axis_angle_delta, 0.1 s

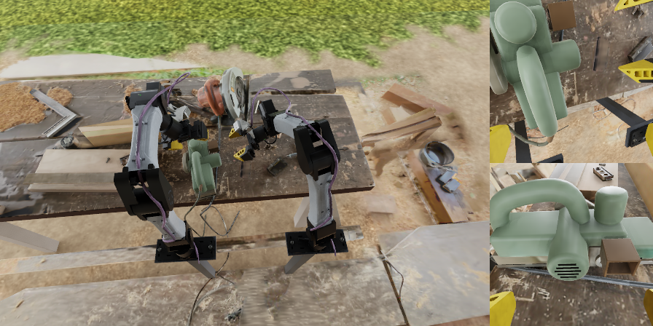R 356 43 116, -17 91 -38, 99 17 -2, 89. L 303 184 229, 12 -41 -90, -1 -91 42, 94. Camera -198 22 935, 50 -2 -87, -5 -100 -1

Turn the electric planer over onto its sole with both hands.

done
